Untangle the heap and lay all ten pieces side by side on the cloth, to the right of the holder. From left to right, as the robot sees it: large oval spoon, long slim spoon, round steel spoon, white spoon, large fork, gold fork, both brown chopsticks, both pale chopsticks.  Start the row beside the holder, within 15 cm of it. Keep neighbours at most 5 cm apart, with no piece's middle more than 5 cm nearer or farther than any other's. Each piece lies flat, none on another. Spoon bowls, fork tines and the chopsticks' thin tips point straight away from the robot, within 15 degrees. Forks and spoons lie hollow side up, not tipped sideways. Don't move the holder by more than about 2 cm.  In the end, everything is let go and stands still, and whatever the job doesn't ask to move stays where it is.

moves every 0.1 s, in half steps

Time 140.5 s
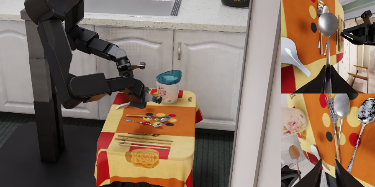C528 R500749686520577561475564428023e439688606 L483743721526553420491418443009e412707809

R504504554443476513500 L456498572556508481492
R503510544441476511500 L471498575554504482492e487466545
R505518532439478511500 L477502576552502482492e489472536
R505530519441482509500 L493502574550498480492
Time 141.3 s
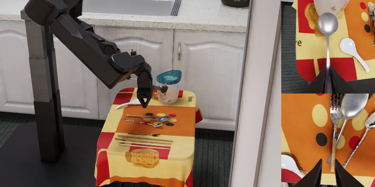C528 R502757696501600502490502401023e473678637 L481746753554582482482490402009e409700820

R502518484494502499500 L498516551527494490492
R491512493 L497514537518496495492
R495506495 L493514521508500501492
R497504496 L492508513
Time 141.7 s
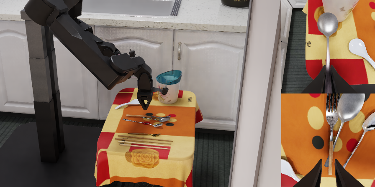C528 R502759695502600501489501401023e473679638 L482747756558581489484498401009e409699820

R497504496 L494508515
R497504496 L494508515
R497504496 L494508515
R498502498 L496506513
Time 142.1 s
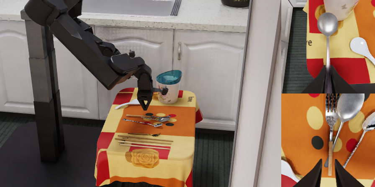C528 R502759695502600500489500401023e473679638 L481748758557581490484499401009e409699821

L497502509
hold
hold
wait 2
R500516500500500502506
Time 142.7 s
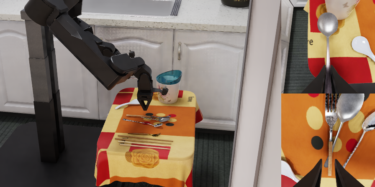C528 R502759695502600500489501401024e472680638 L481748758557581491484500401009e409698821

R498532500500502502506
R498536498
R498530510
R504510516
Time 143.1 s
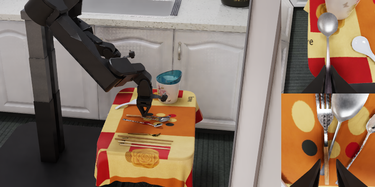C528 R501766693500600499488499401028e471682639 L481748758557581491484500401009e409698821

R504500514
R504494512
R504494512
R504504512
R503514510
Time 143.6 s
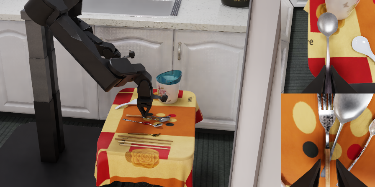C528 R501767693500600499488499401028e471683640 L481748758557581491484500401009e409698821

R501512506
R499504506
R503496508
R503496510
R503496510
R503496510
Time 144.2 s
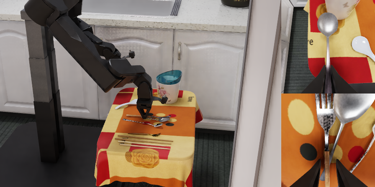C528 R501769693500600499488499401028e470684640 L481748758557581491484500401009e409698821

R503496508
R501496504
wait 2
R500496502
R500494502
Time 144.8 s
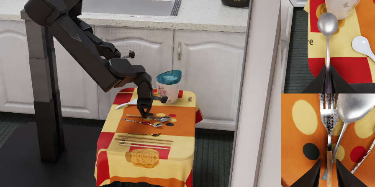C528 R501769694500600500488500401028e470684641 L481748758557581491484500401009e409698821

R500494502500498500472
R500494502500498500472
R502496502500500498485
R502496502500500498493
